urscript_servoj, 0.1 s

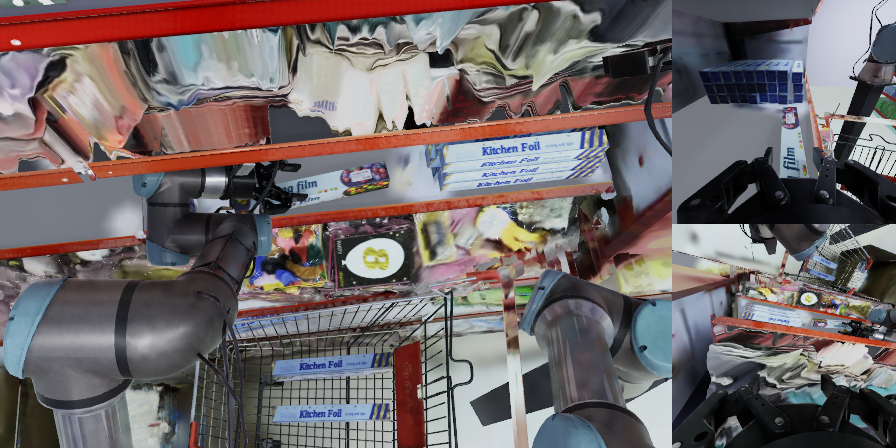R joints 42 -132 94 -76 -68 -34, 321 -391 543, 53 -2 -85, 14 99 7, 87. L joints 62 -44 98 -165 -145 -116, 569 -11 49, -20 -83 -53, -97 23 0, 62. Camera 58 162 1226, 32 -16 -94, -45 -89 0
servoj([0.7350, -2.2982, 1.6425, -1.3276, -1.1789, -0.5952]) # right
rq_move(1) # right
servoj([1.0897, -0.7729, 1.7019, -2.8797, -2.5377, -2.0198]) # left
rq_move(75) # left

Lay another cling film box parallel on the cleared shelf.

servoj([1.0718, -0.7688, 1.7011, -2.8859, -2.5032, -2.0291]) # left
rq_move(74) # left
